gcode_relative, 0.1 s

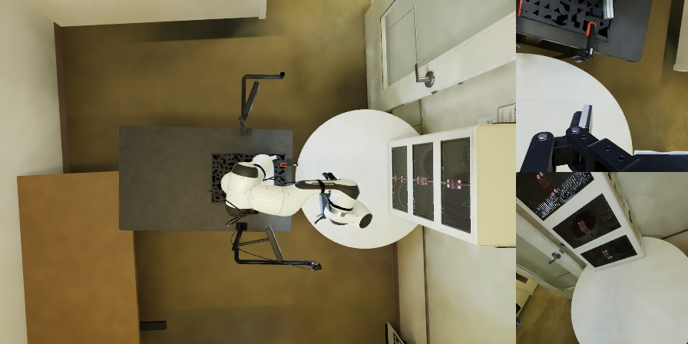R 297 -3 523, -31 39 -87, -16 88 46, 89. Camera -9 73 2016, -1 -2 -100, 100 1 -1

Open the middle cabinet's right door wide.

G91 G1 X14.6 Y14.7 Z-1.4 A5.4 B-1.4 C0.5 S89.2
